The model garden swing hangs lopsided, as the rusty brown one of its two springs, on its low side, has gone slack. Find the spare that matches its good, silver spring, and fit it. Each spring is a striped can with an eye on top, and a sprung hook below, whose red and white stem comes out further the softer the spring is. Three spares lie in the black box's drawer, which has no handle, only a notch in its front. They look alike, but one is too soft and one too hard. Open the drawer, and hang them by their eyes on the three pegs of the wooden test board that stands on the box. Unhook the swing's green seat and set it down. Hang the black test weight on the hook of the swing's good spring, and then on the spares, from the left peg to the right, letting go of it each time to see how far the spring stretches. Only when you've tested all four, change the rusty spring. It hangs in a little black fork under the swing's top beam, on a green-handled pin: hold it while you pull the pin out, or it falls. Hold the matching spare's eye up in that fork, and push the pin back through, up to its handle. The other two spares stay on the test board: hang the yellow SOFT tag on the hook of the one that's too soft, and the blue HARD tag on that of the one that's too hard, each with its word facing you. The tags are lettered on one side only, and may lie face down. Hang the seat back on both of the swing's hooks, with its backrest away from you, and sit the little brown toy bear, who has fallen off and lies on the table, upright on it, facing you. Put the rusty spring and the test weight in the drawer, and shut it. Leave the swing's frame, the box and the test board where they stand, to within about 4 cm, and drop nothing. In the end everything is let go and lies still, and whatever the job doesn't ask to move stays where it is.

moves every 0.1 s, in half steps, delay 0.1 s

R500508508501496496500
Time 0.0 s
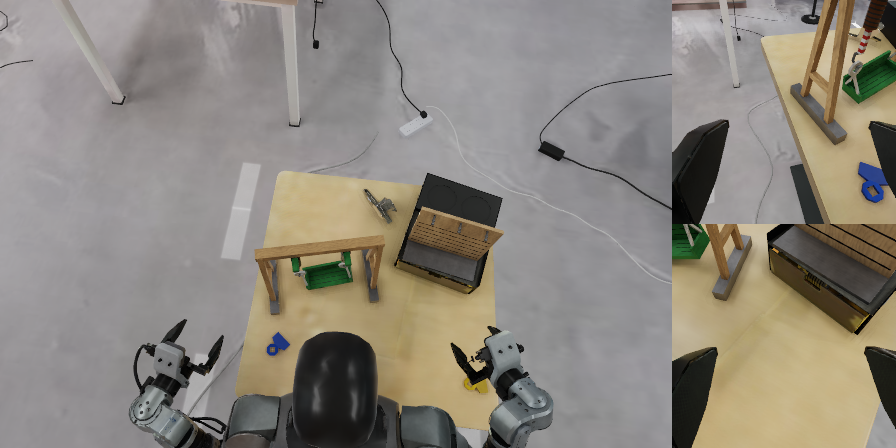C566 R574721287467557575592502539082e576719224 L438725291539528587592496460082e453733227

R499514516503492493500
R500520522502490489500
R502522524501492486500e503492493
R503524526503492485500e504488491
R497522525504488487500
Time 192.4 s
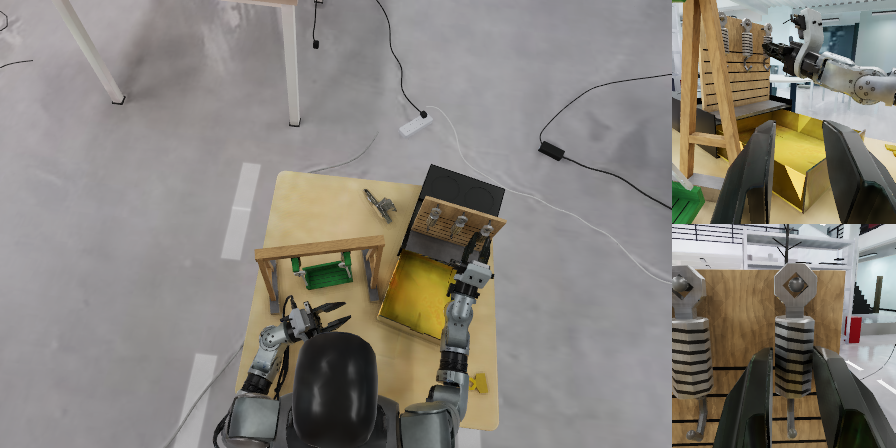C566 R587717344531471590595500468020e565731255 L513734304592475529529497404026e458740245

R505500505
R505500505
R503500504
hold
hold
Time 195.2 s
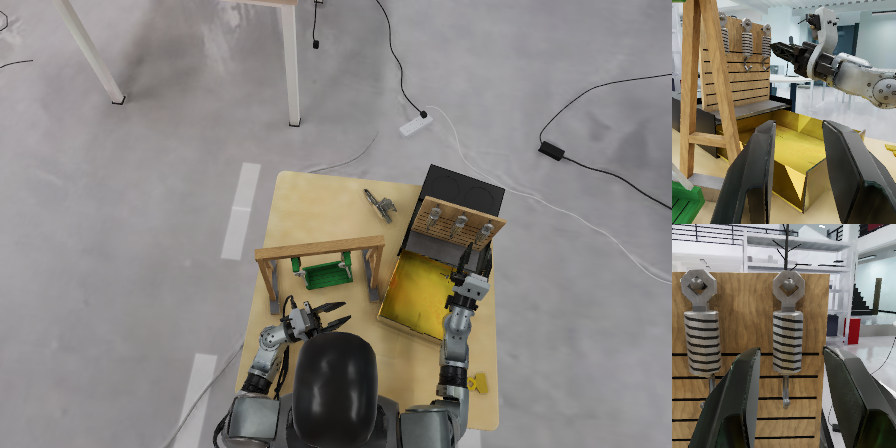C566 R585718337531470590595500467033e564733248 L513734304592475529529497404026e458740245

R494508489
R494508491
R494504491
R494504491
R494506491
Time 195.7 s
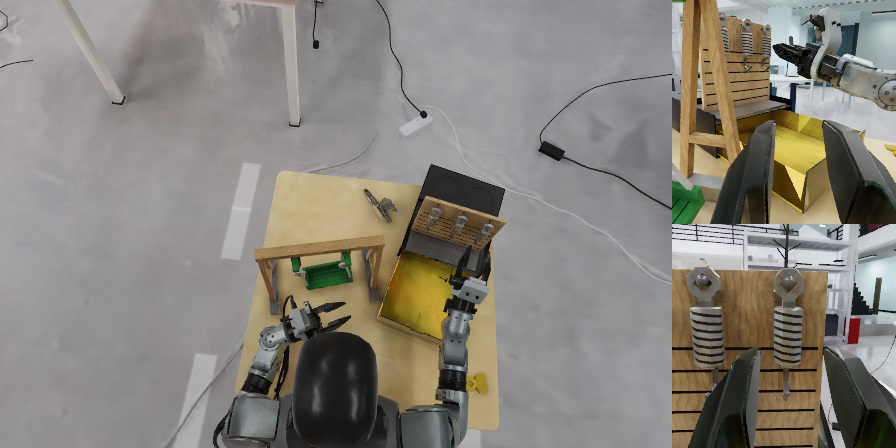C566 R585718335531470590595499467033e564733246 L513734304592475529529497404026e458740245

R494508491
R494506489
R494504489
R494506491
R494506491
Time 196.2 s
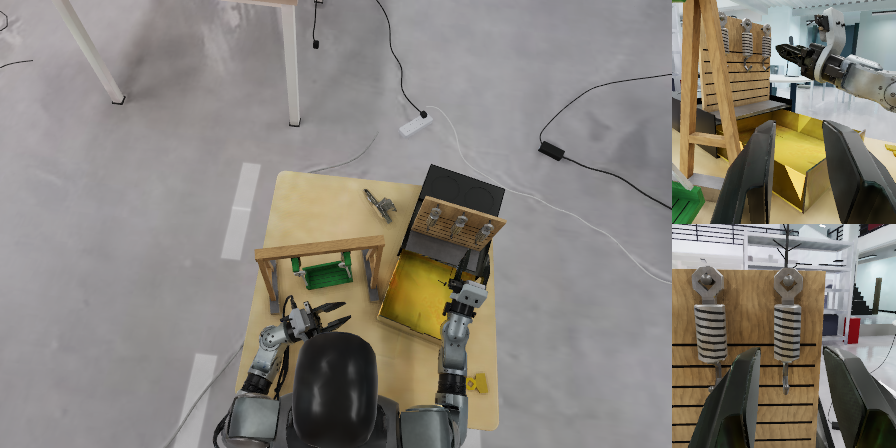C566 R584719334531470590595499468034e564733245 L513734304592475529529497404026e458740245

R494506491
R495504495
R497504496
R497506496
R498504498
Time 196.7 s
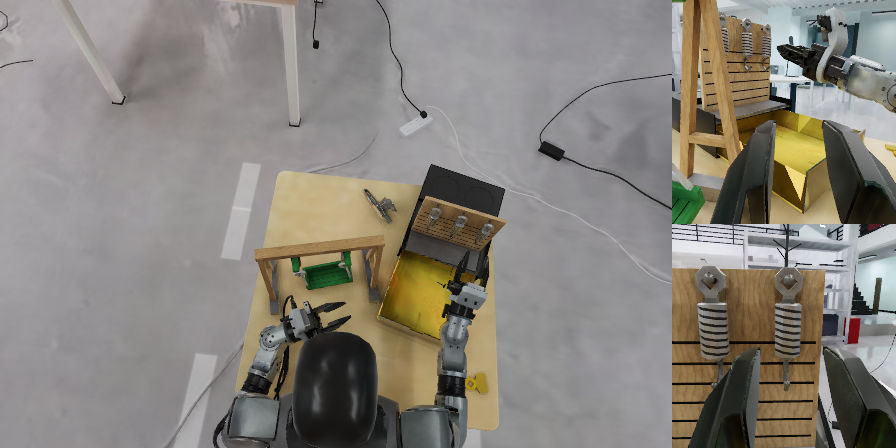C566 R584719333531470590595500468034e564733244 L513734304592475529529497404026e458740245

R498504498
R498506498
R498506498
R498506498
R498506498
R498506498
R500504498
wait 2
R490502500498496498500e502500498
R460506505493486497500e505498493
R419514511489472494500e510494490
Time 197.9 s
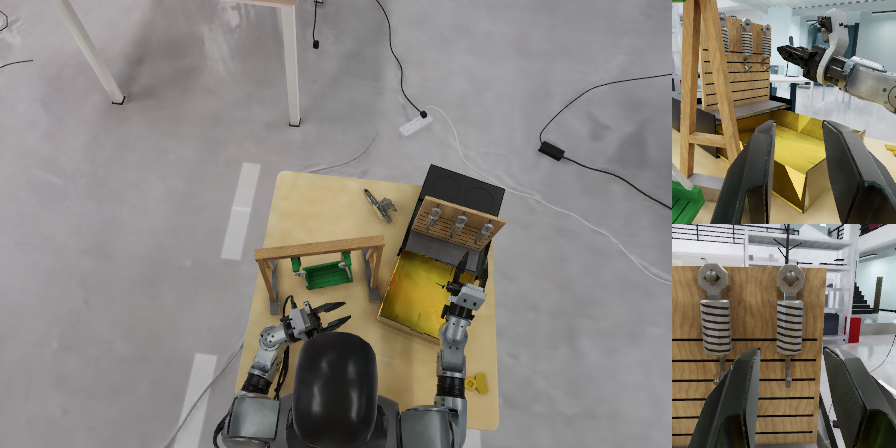C566 R582719333530471591595499469034e564733243 L513734304592475529529497404026e458740245

R378522509484458493500e515492485
R347536498478446492500e517490481
R325548480475438495500e518488478
R317558459471436497500e520486476
R321562438468436502500e518484476
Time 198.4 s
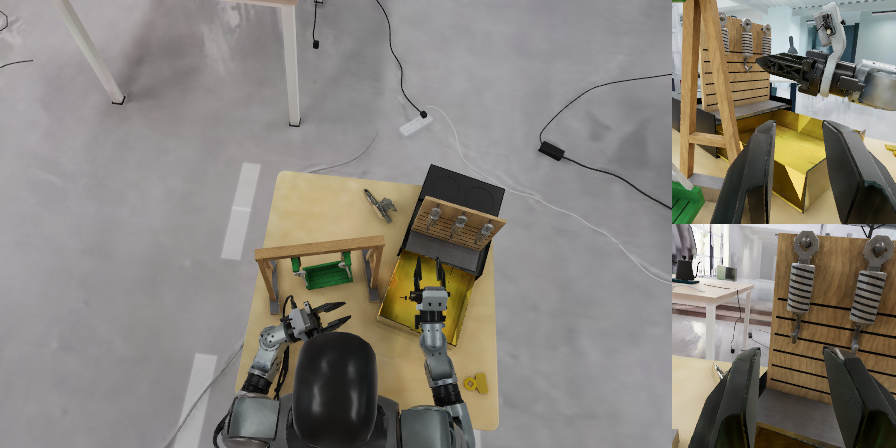C566 R553727331494484599599490505034e567731239 L513734304592475529529497404026e458740245

R339560423466440504500e516486477
R362552418469448506500e514486479
R394540424474460505500e511488484
R431526446483474505500e506492491
R466512472489486504500e503496493
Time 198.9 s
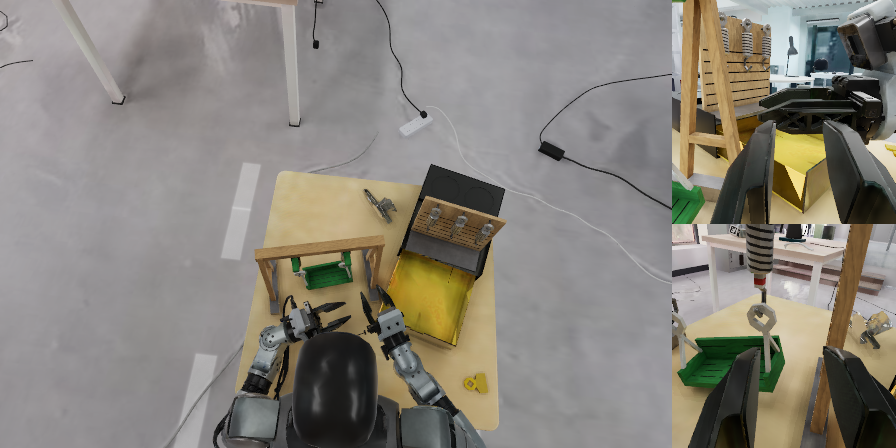C566 R523737315456504590590497544034e570728235 L513734304592475529529497404026e458740245

R488506490494496503500
R497504496
hold
R500504498
R500504498
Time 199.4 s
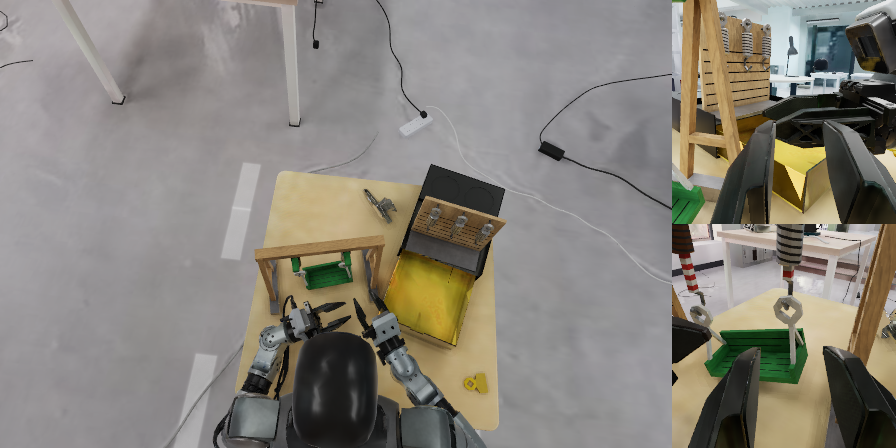C566 R520738313453506588588499547034e571728234 L513734304592475529529497404026e458740245

hold
R500504498
R500504498
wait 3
L500502500e498500498
L500502502498496502500e497498496
L499506506494490503500e495498493
L499506506493486503500e492496489
L500508508493482503500e490496488
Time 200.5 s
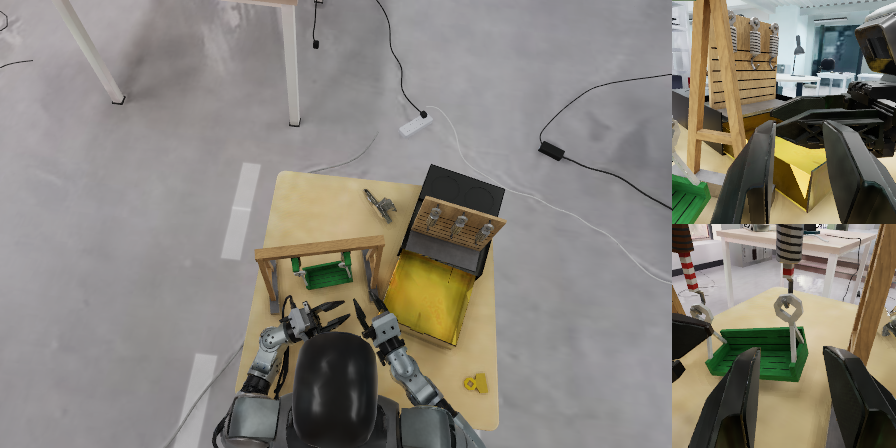C566 R520738312453506588588500547034e570728234 L513734305591476534534495406026e457739244

L498510511491478504500e487494486
L494512511491474504500e487492484
L492510510491470504500e486492480
L487510508489468504500e486490478
L485510505488466502500e484488479
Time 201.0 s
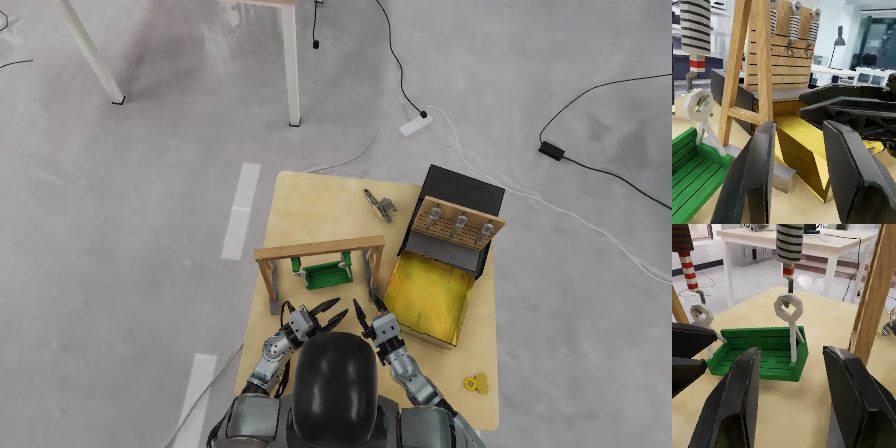C566 R520738312453506588588500547034e570728234 L511738308582483554552488416026e455738240

L480510502486464503500e484488479
L475510499486464501500e484488479
L473508497486464501500e484486479
L470510493486464501500e484486481
L470510489486466501500e486486480
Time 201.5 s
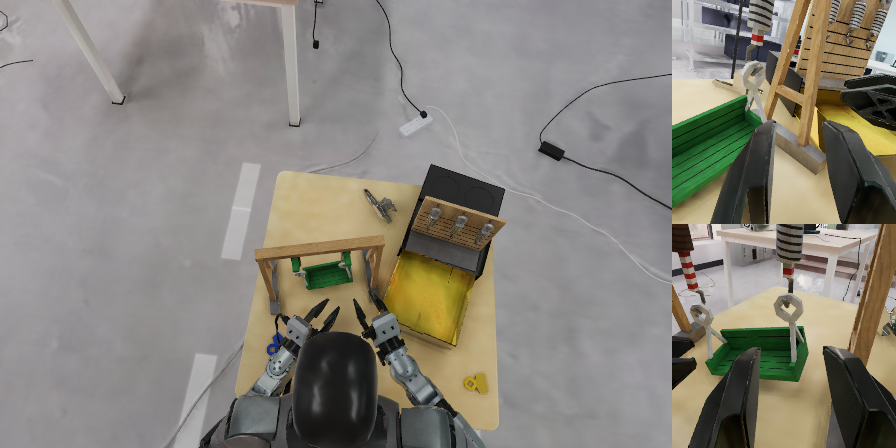C566 R520738312453506588588500547034e570728234 L504741309563492577575480437026e451735236

L469510486486468501500e486486482
L468508484486470501500e488486482
L470508483488472500500e489488484
L472506483490476500500e492488487
L479506484490480500500e492490489
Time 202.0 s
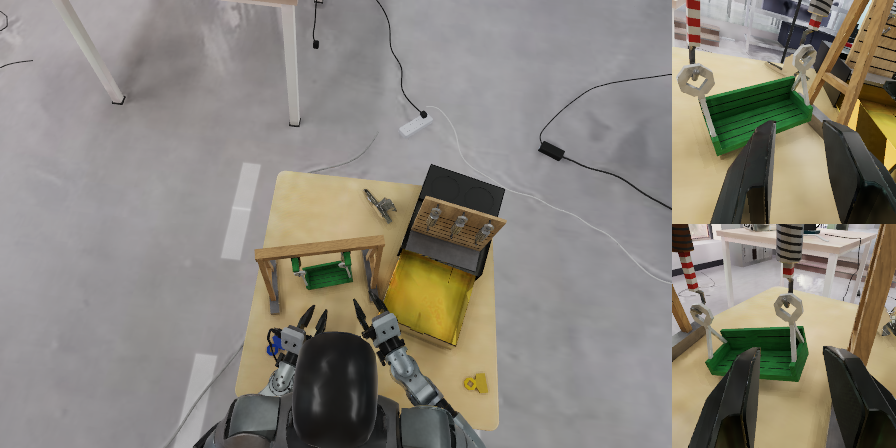C566 R520738312453506588588500547034e570728234 L497744307542503591588475460026e448733232

L483504487492486500500e494492491
L492500489496492501500e497494494
L497500493e497496496
L501498494
L501500494
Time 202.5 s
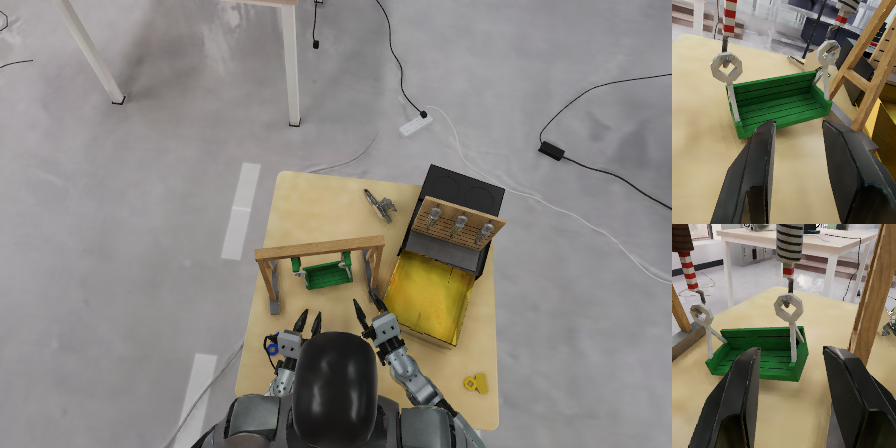C566 R520738312453506588588500547034e570728234 L493745305534507594591473469026e447732231

L503498493
L503498493
L503500495
L501500496
L501500496
L503500495
L503500495
L503500495
L503500495
L503500495
L503500495
L500504500498498500500e500502502
L491510518496488501500e505508513
L483522538490476500500e510518533
L475536552482466501500e517526548
L474544554476462502500e521526555
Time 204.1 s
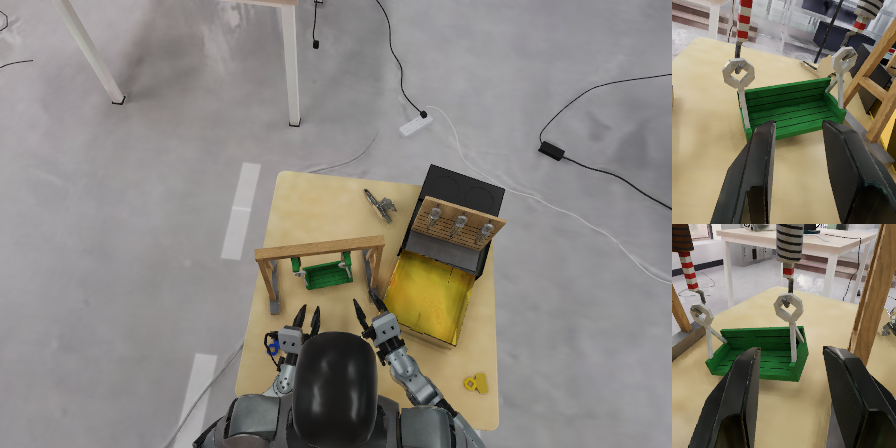C566 R520738312453506588588500547034e570728234 L492746310525508597594473478026e449734235

L475542552476460502500e523524559
L478538545476464504500e523518559
L482532532479470506500e519512549
L487524519485480505500e514506530
L493516507491490504500e509504515
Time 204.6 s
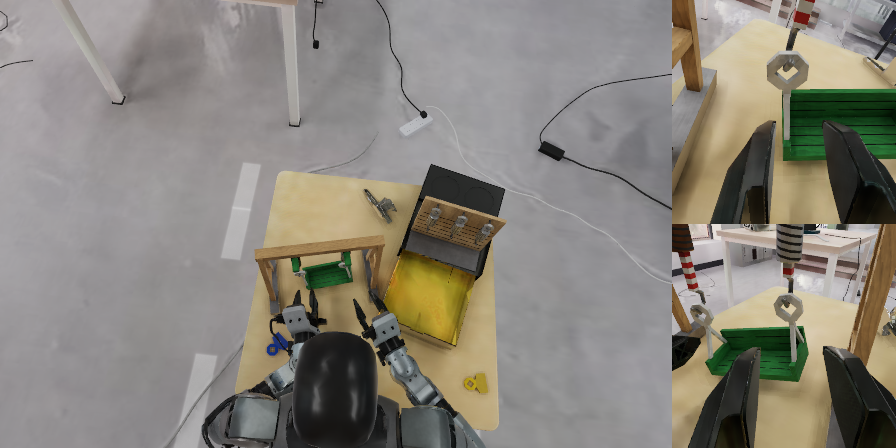C566 R520738312453506588588500547034e570728234 L487752320499522598596473507026e453738247

L496510501496496503500
L498504500
hold
hold
hold
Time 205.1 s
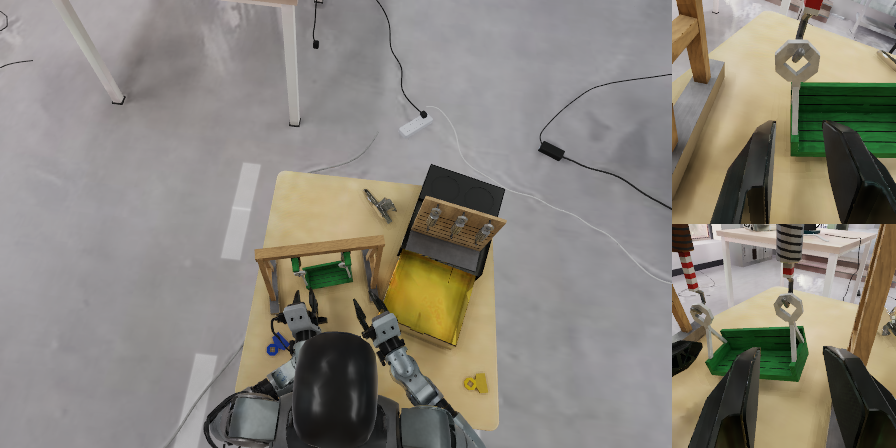C566 R520738312453506588588500547034e570728234 L487753320496525597596475511026e454738248

L500502508
L499502514
L498504523
L497506527502500498500
L495508529
L494506523
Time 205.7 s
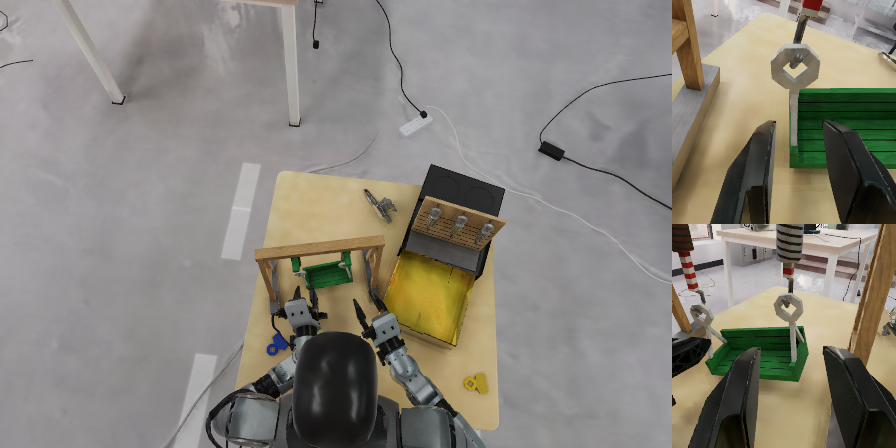C566 R520738312453506588588500547034e570728234 L487754324496524597596475510026e455739250

L494504522502500498500
L496504521
L496502521
L496502521
L495502519502500498500
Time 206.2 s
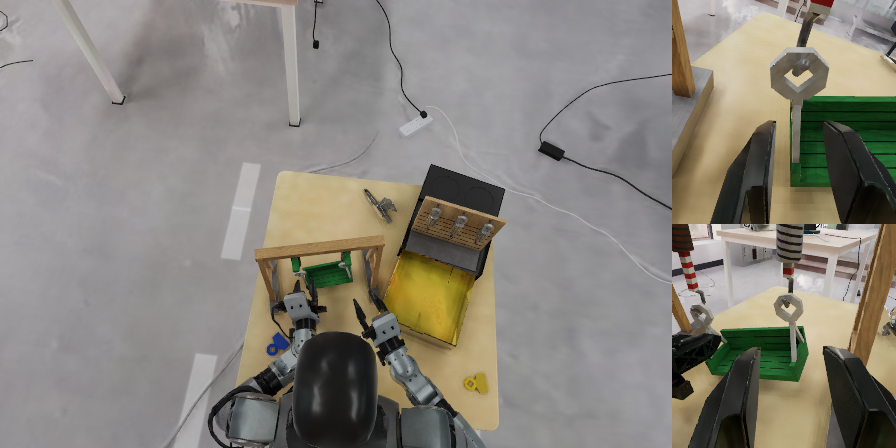C566 R520738312453506588588500547034e570728234 L487756328497523597596475509026e456739253

L497502517
L497500515
L497500515
L497500515
L497500515
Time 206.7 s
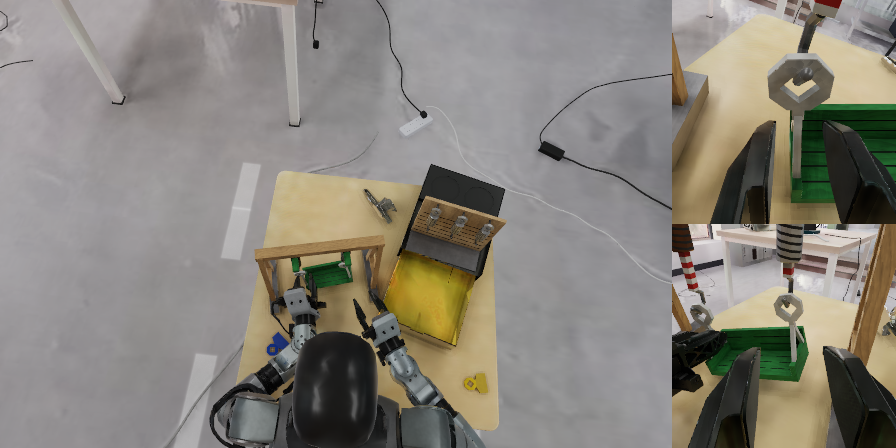C566 R520738312453506588588500547034e570728234 L486756330497523597596474508026e456739254

L497498515
L496498513
L496498513
L497498515
L497498515
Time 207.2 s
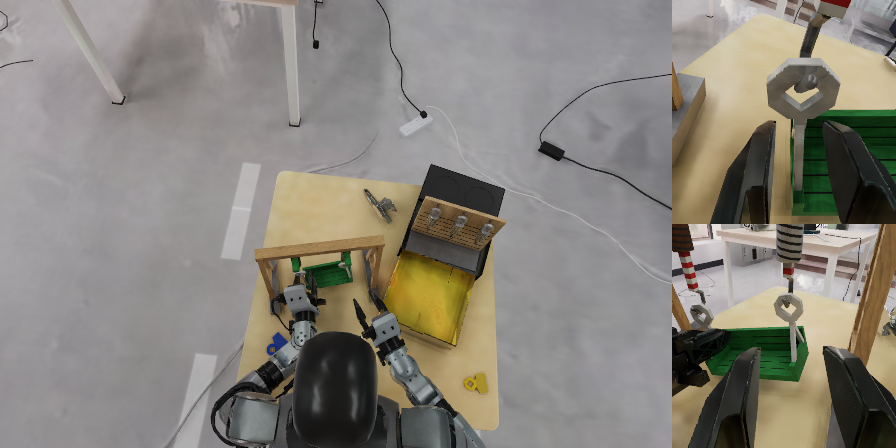C566 R520738312453506588588500547034e570728234 L486757332497523597596474509026e457739256

L497500515
L496500513
L496498513
L496496511502498498474
L498496509502498498474
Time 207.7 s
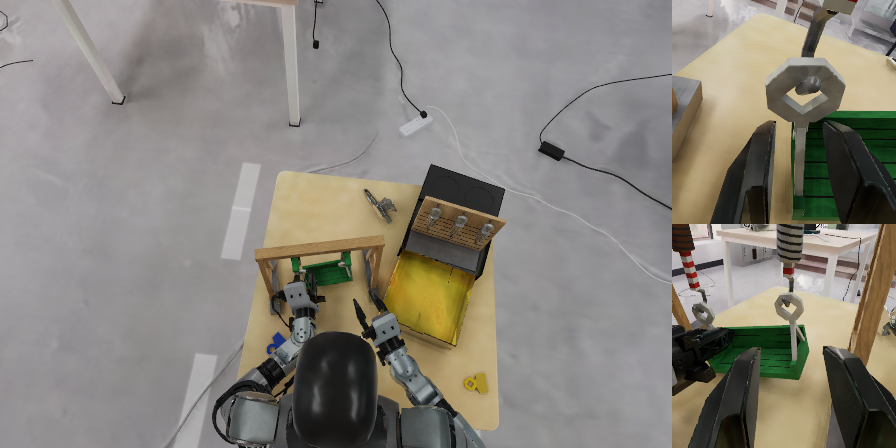C566 R520738312453506588588500547034e570728234 L486757334497523597596474509019e458739257

L497496505502498498489
L497496505
L497496505
L497496505
L499496504
L499496504
L499496504
L497496505
L497496505
L497496505
L499496504
L499496504
L499496504
L499496504
L499496504
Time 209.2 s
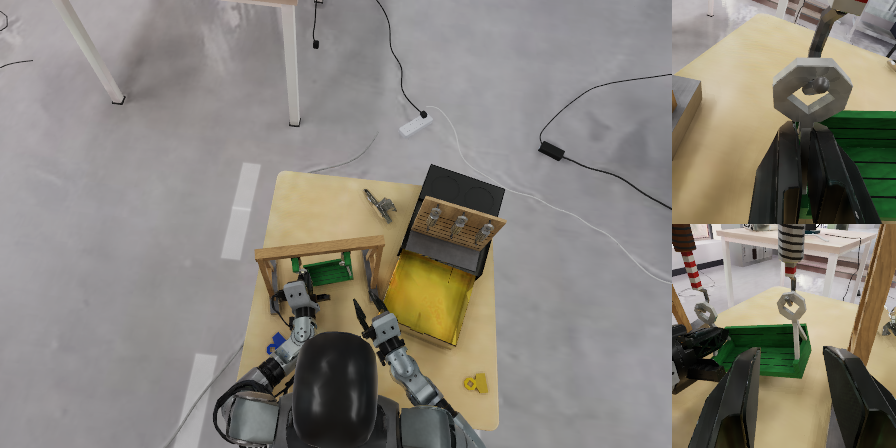C566 R520738312453506588588500547034e570728234 L486757335497523597596473509004e458739257

L498496502
L498498502
L498496502
L496494503500500502497
L496490501501500504497
L495482497500500510497
L495474495499500514497
L495468493498502521497
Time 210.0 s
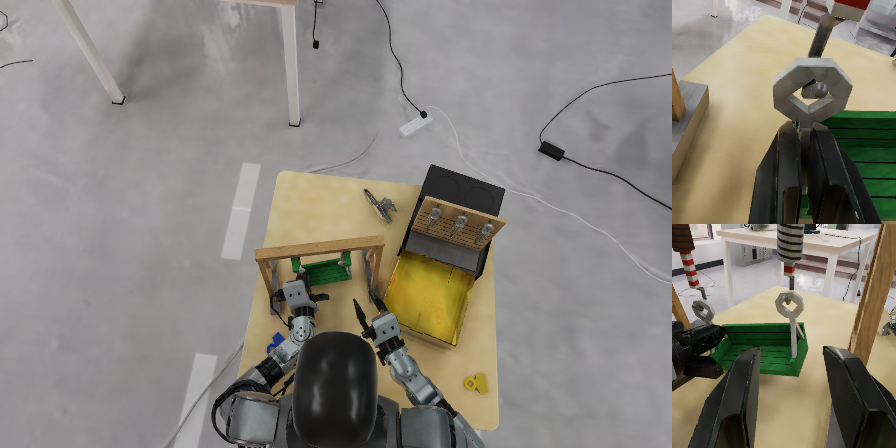C566 R520738312453506588588500547034e570728234 L485756334495524597597477511004e457738257

L497464493498502523497
L497464493498502521497
L497464493497502519497
L497470494501502514497
L499474496501502508497
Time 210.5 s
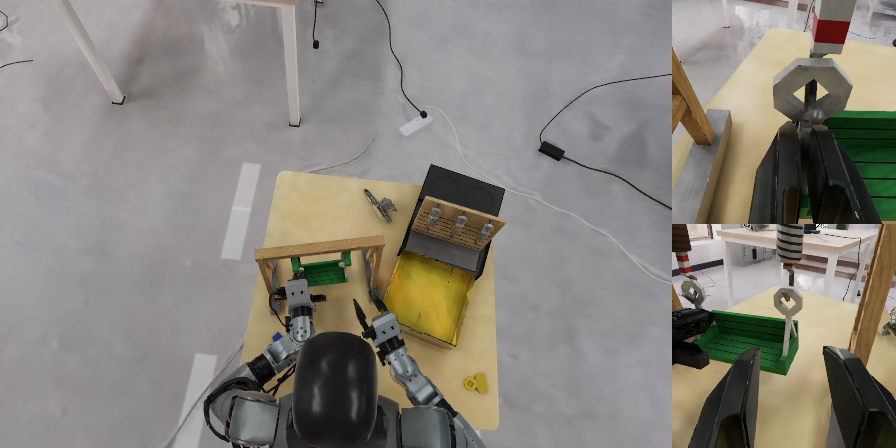C566 R520738312453506588588500547034e570728234 L483750332492526596599493510004e452736259

L502480500
L500482502
L500488502
L501490504
L499490504
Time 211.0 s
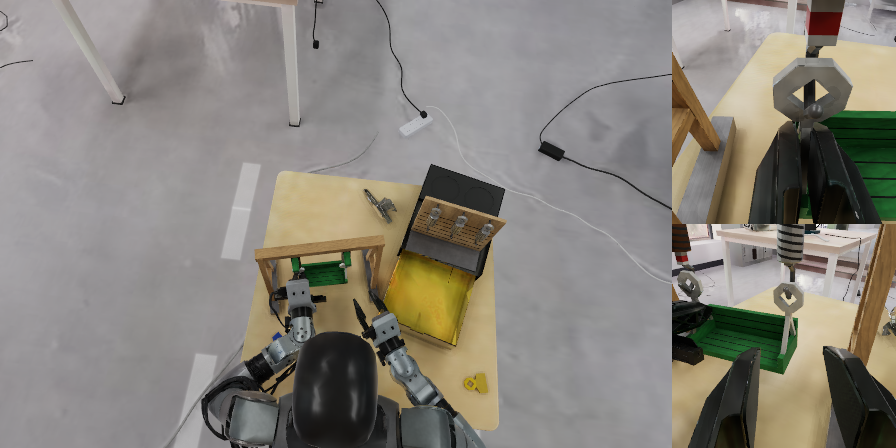C566 R520738312453506588588500547034e570728234 L483748332492526596599496509004e451735260

L499492504
L498492502
L498492502
L498492502
L498492502
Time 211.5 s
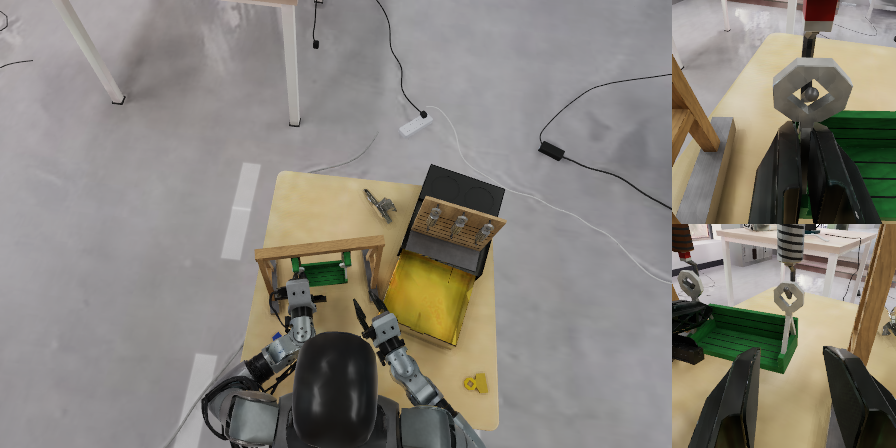C566 R520738312453506588588500547034e570728234 L483748332492526596599496509004e451735260

L498492502
L498492502
L498492502
L498494502
L498494502
L498496502
L500496502
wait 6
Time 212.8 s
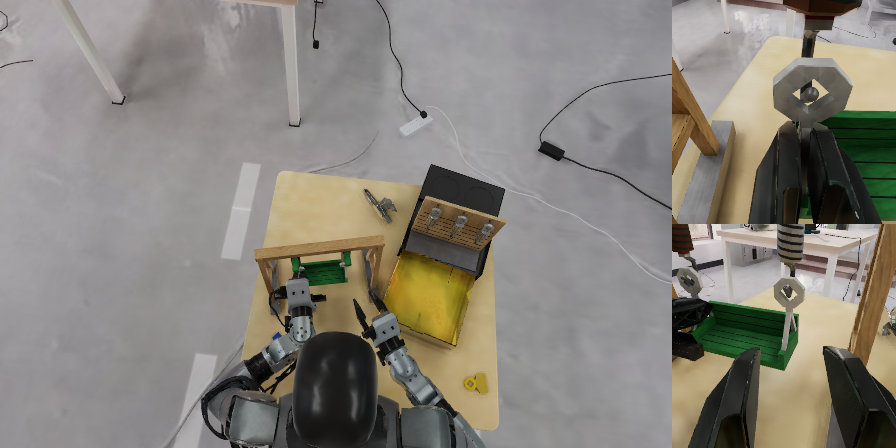C566 R520738312453506588588500547034e570728234 L483747332492525596599495509004e451735260

hold
L498500500498498500497
hold
L497502496494496501497
L497502494492496501497
L498498490494498501497
L500496490
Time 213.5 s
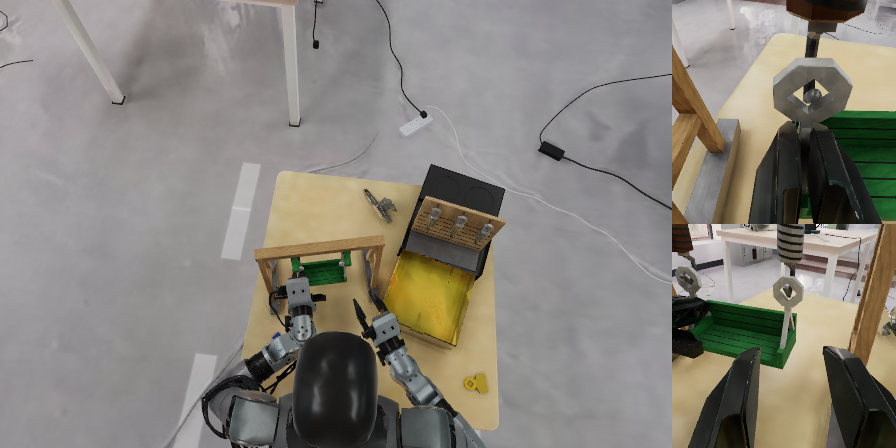C566 R520738312453506588588500547034e570728234 L483747332490528596599497511004e451735260

L499494486
L501496484
L501498484
L503498485
L501500486
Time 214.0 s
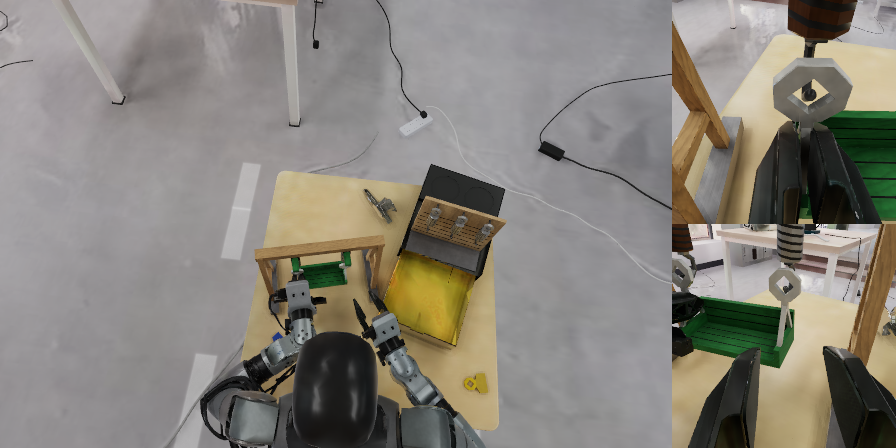C566 R520739312453506588588500547034e570728234 L483745329490528595599496512004e451735260

L501500486
L501500486
L502498487
L502498487
L500500490
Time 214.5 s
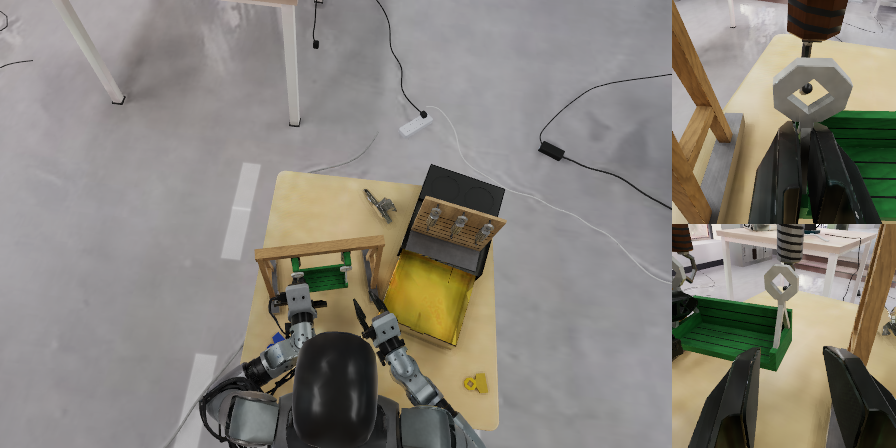C566 R520739312453506588588500547034e570728234 L483744327490528595599496512004e450735259

L500502490
L500502488
L501502486
L501500486
L502502487
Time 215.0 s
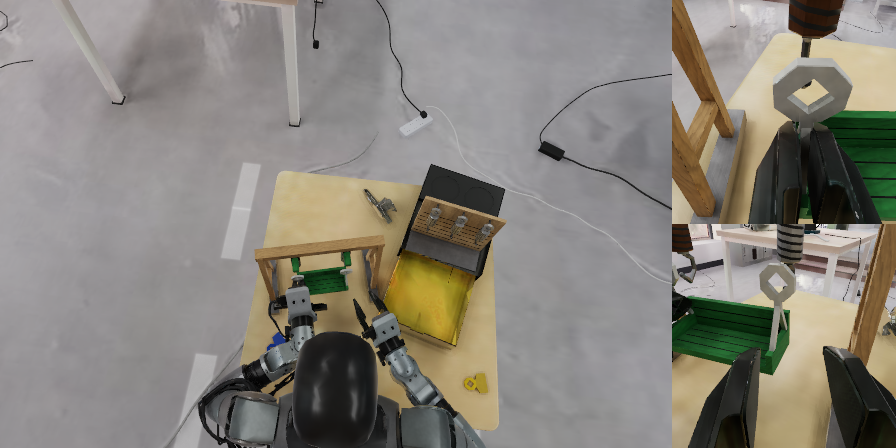C566 R520739312453506588588500547034e570728234 L483743325490528595599496512004e450735258

L502502487
L500502490e506506487
L499502494e506506487
hold
hold
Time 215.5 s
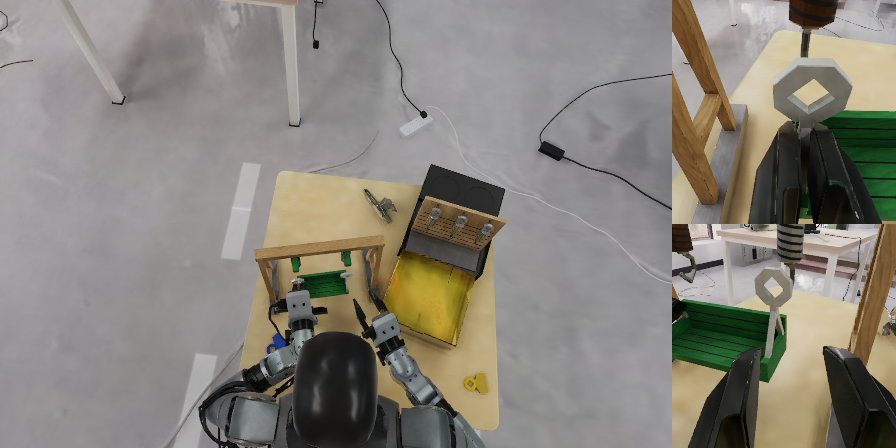C566 R520739312453506588588500547034e570728234 L483743323489529595599497512004e450736256

hold
L501502496
hold
hold
hold
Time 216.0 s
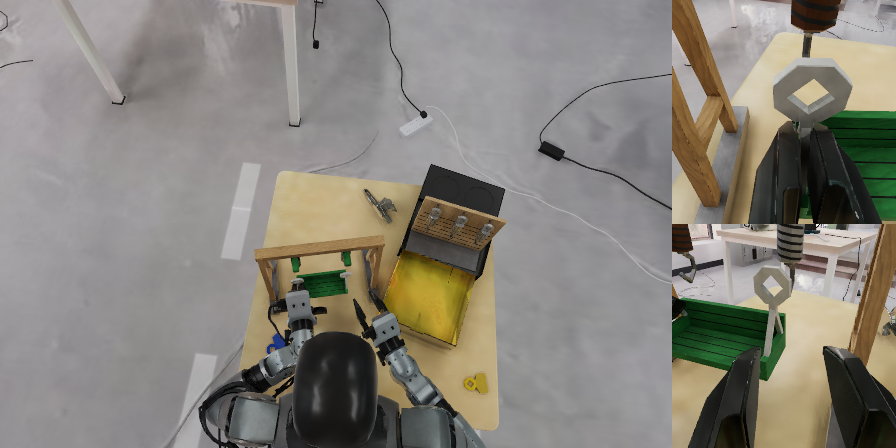C566 R520739312453506588588500547034e570728234 L483743323489528595599497512004e451736256

hold
L504508499
L506514501
L509524502
L509530504498502500497
L509530504
L507530507
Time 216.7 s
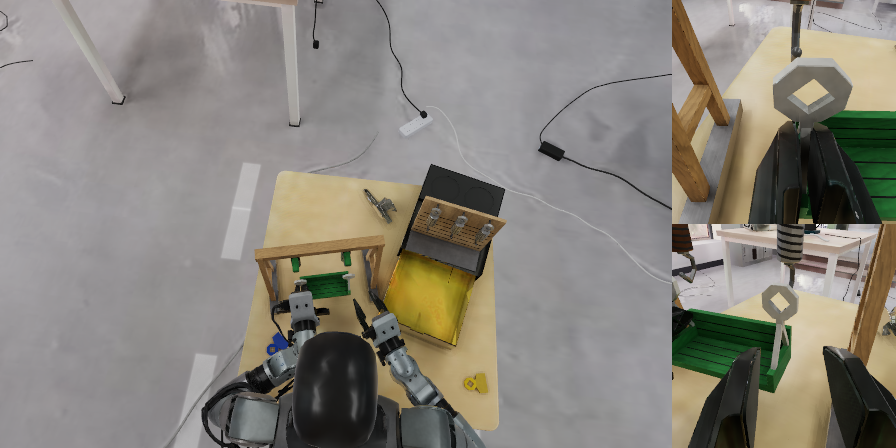C566 R520739312453506588588500547034e570728234 L485746324490529595599497511004e452737255

L510532508
L510534510
L508524509
L509518515
L512518520
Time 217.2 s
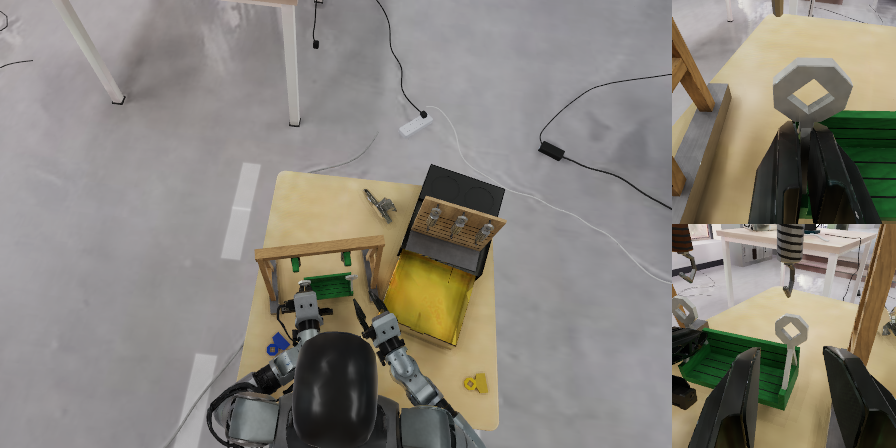C566 R520739312453506588588500547034e570728234 L487753325490529595599497511004e455738255

L513522524
L505516517
L504512520
L505508528
L506508533
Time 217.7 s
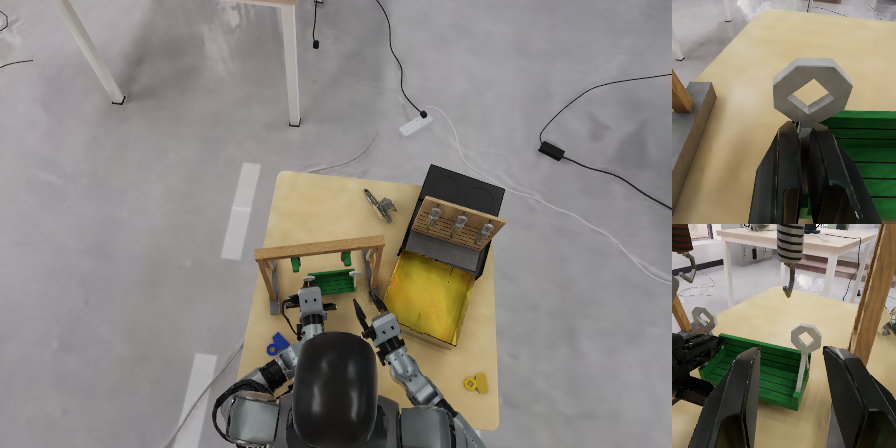C566 R520739312453506588588500547034e570728234 L489756329491529595599497510004e458739258

L501508524
L501510524
L503508528
L504506534
L501506524
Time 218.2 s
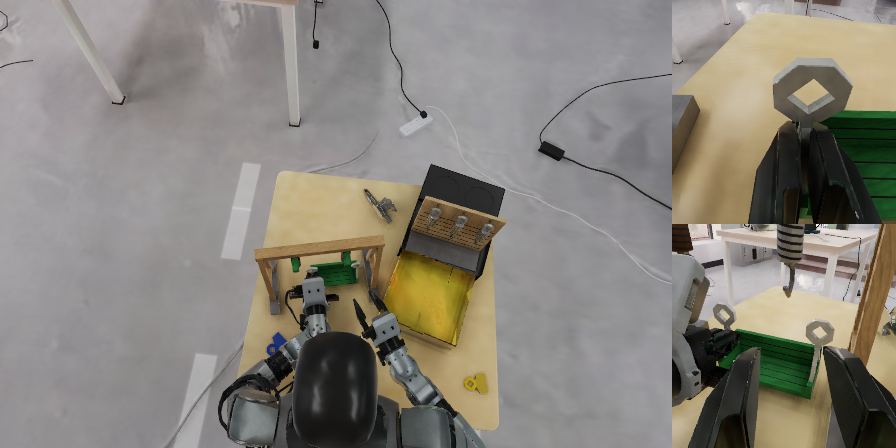C566 R520739312453506588588500547034e570728234 L491757335491529595599498510004e461739262

L501508524
L503510526
L502510524
L499512516
L498510511
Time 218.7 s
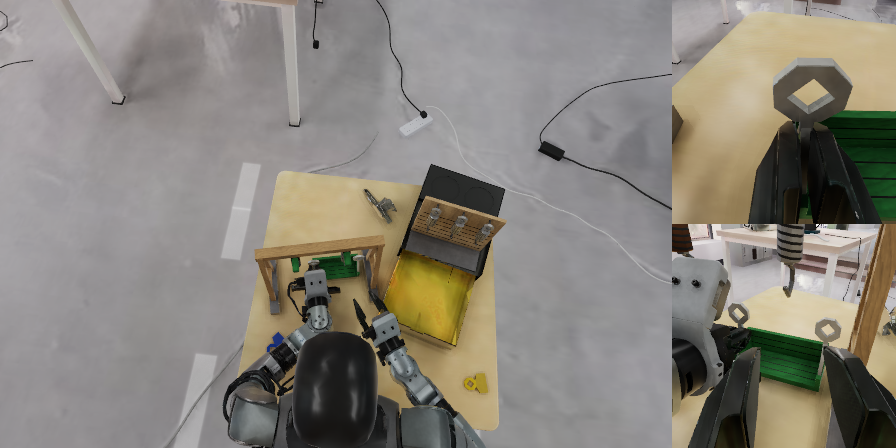C566 R520739312453506588588500547034e570728234 L491759340491529595599498510004e464738265

L498506509
L499502506
L499502504
L499502504498500500523
L498502502498500500523
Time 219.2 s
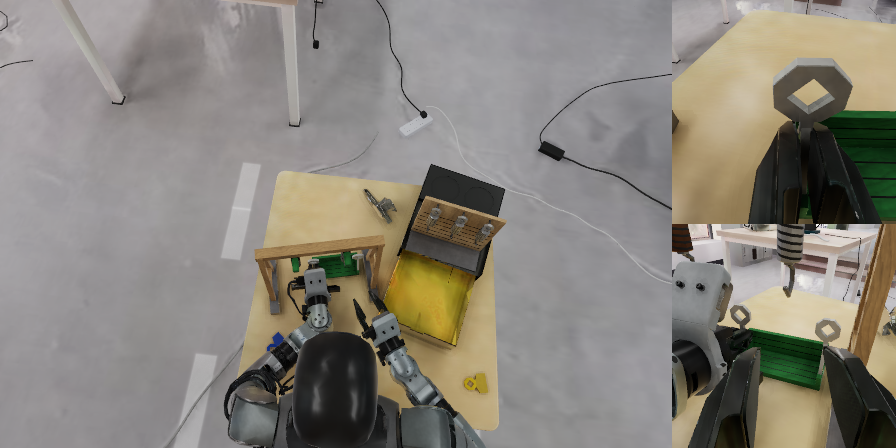C566 R520739312453506588588500547034e570728234 L491760341491529595599497511007e465738265

L498502502498500500515
hold
hold
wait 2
L501500496
L502498489
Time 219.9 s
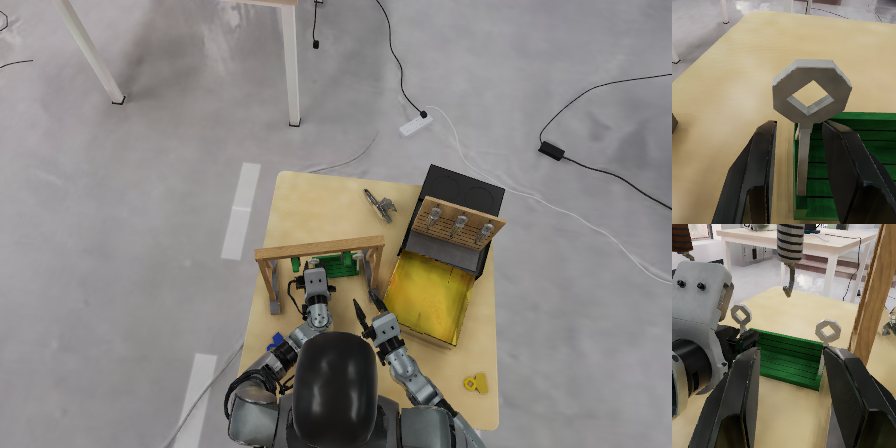C566 R520739312453506588588500547034e570728234 L492759341491529595599497510025e465738265

L503494481
L503496473
L505496473
L505496481
L503494483
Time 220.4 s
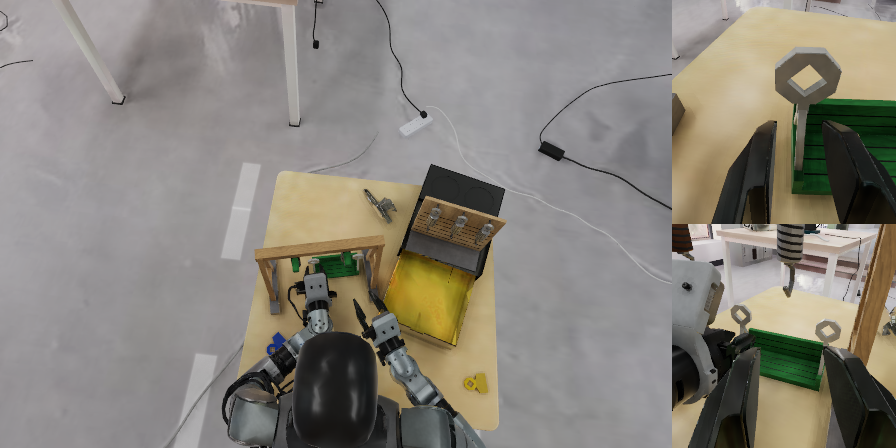C566 R520739312453506588588500547034e570728234 L492759337491530595599496511025e463739263

L501496482
L502496479
L503496481
L503496481
L501496484
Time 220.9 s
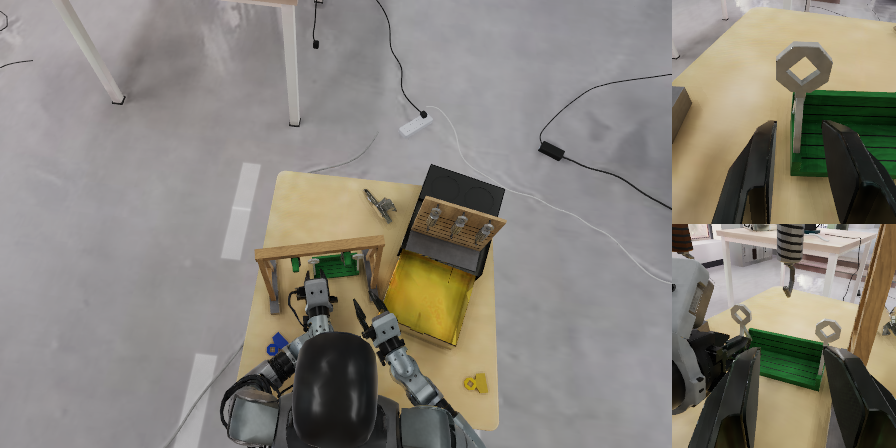C566 R520739312453506588588500547034e570728234 L493757333491530595599496511025e462739261

L502498487
L502498489
L502500487
L501500486
L500498488
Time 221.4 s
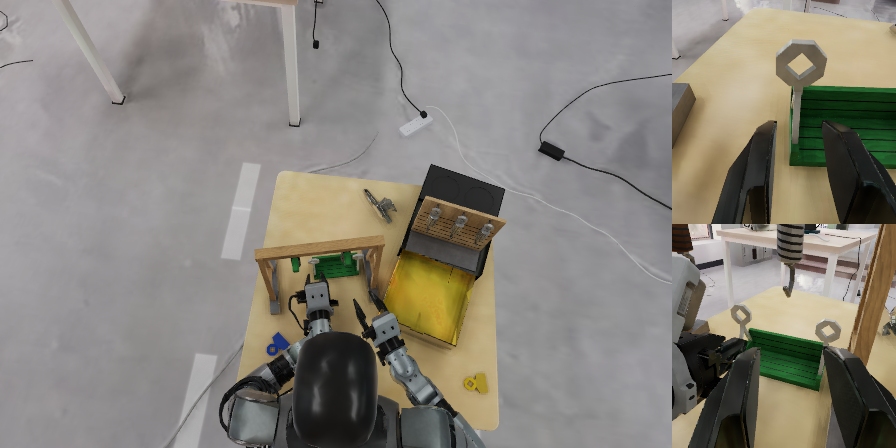C566 R520739312453506588588500547034e570728234 L493757331491530595599496511025e462739260

L500498488
L502498487
L501500486
L501500486
L501500486
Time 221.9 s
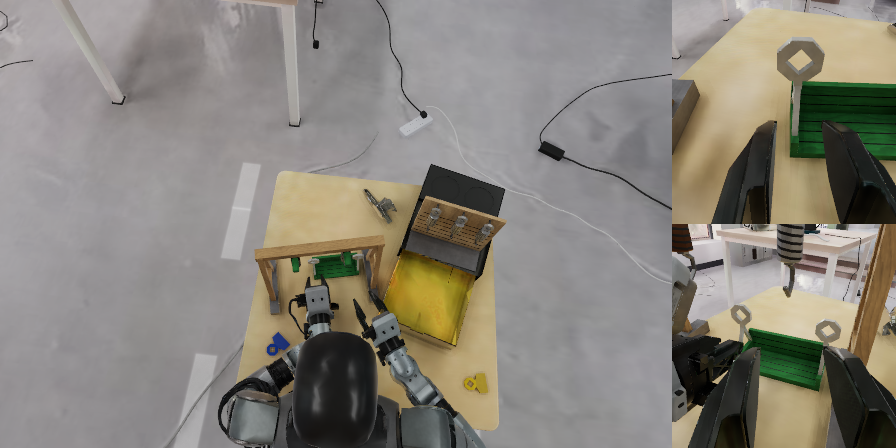C566 R520739312453506588588500547034e570728234 L493756329491530595599496511025e461739258

L501498486
L501498486
L500500490
L499502494
L499502496
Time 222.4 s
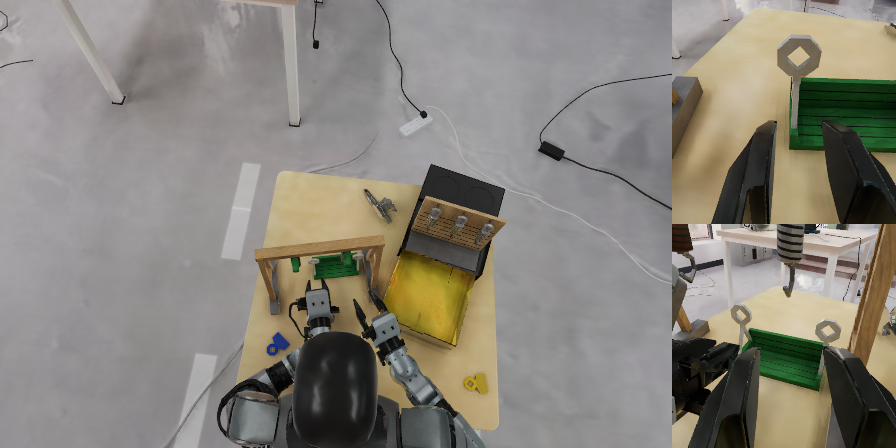C566 R520739312453506588588500547034e570728234 L493755327491529595599496510025e461740257

L499502496
L499502496
L499502496
L499504496
L499504496
L499504496
L499504496
L499504496
L499504496
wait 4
R512494500 L499498496500504500500
R523490502498502498500 L500494490502508500500
